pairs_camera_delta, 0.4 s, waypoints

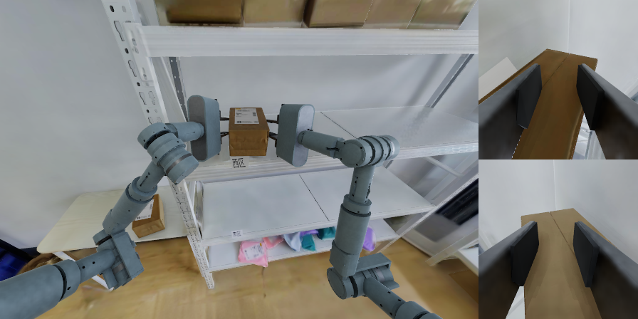R 101 -112 562, -34 -33 88, -1 94 35, 37. L -47 -114 555, 31 -25 92, -1 -97 -26, 38. Base. Camera 883, 1 -79 -61

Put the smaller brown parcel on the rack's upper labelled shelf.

R: position x=+0 y=+0 z=+0 rotation rx=+0.0 ry=+0.0 rz=-0.1 grip=-1 | L: position x=+0 y=+0 z=+0 grip=-2 | base forward=+20 left=-4 turn_left=-0.1
